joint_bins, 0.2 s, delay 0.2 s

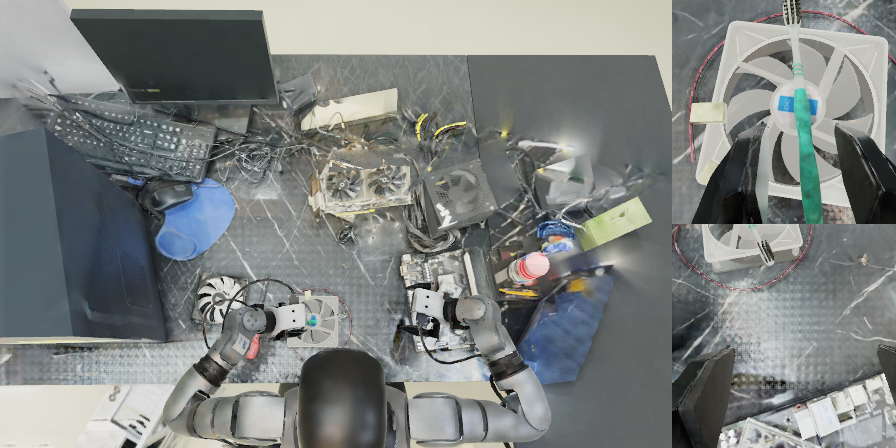R joints -2 -66 2 -24 28 22 62, 203 -143 116, 13 71 -70, 98 -18 -1, 79. L joints -3 59 -16 -34 -9 34 -55, 179 93 53, 10 -66 -75, -99 -14 0, 37. Camera 76 27 1081, 32 -1 -95, 1 -100 1

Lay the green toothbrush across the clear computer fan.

128 128 128 128 128 128 128 255 141 131 154 130 117 118 116 255
